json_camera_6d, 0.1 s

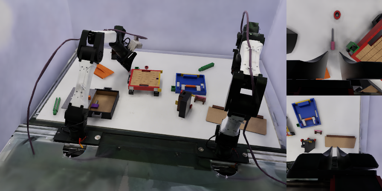R 402 -84 1112, 16 28 95, 96 19 -22, 14. L -90 -164 1495, 47 46 75, 54 52 -66, 38. Camera 863, 0 -77 -63
{"right": {"position": [0.402, -0.084, 1.112], "rotation": [0.244, -0.940, 0.237, 0.956, 0.194, -0.218], "gripper": 0.014}, "left": {"position": [-0.090, -0.164, 1.495], "rotation": [0.698, -0.716, 0.006, 0.542, 0.523, -0.657], "gripper": 0.038}}

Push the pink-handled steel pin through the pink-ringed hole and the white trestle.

{"right": {"position": [0.402, -0.085, 1.112], "rotation": [0.246, -0.940, 0.238, 0.956, 0.195, -0.219], "gripper": 0.014}, "left": {"position": [-0.082, -0.165, 1.506], "rotation": [0.697, -0.717, -0.008, 0.543, 0.535, -0.647], "gripper": 0.038}}
